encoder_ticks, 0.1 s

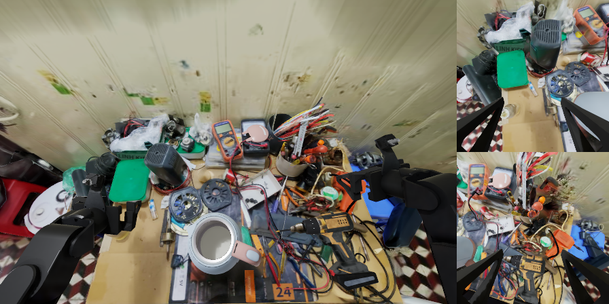R joints 18 26 -15 -118 -34 14 69, 411 -317 280, 55 16 -82, 26 -96 -1, 99. L joints -34 -29 5 121 26 5 -46, 352 315 234, 62 -5 -78, -10 -99 -2, 95. Torso joints 40. Base. Camera 219 27 730, 50 0 -86, -1 -100 0
2256,2345,1879,704,1662,2212,2829,99,1659,1712,2102,3421,2345,2107,1520,95,40,0,0,2048

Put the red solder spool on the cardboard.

2256,2345,1879,704,1662,2212,2829,99,1705,1712,2053,3433,2328,2099,1474,96,40,0,0,2048
